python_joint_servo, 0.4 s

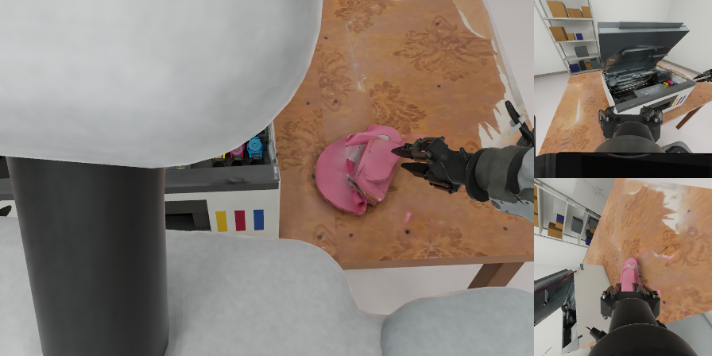R joints 14 15 -87 93 145 -16 -5, 504 -277 106, 52 54 -66, -31 -60 -73, 34. L joints 116 -69 -72 -136 -25 32 32, 299 325 233, 79 -24 -56, -28 -96 2, 89. Camera -119 -109 1028, 52 5 -85, 9 -100 0
right.servo_j([0.248, 0.256, -1.514, 1.615, 2.539, -0.283, -0.085])
right.gripper.move(0.034)
left.servo_j([2.030, -1.213, -1.259, -2.379, -0.429, 0.564, 0.563])
left.gripper.move(0.089)

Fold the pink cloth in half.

right.servo_j([0.121, 0.312, -1.544, 1.418, 2.550, -0.369, -0.455])
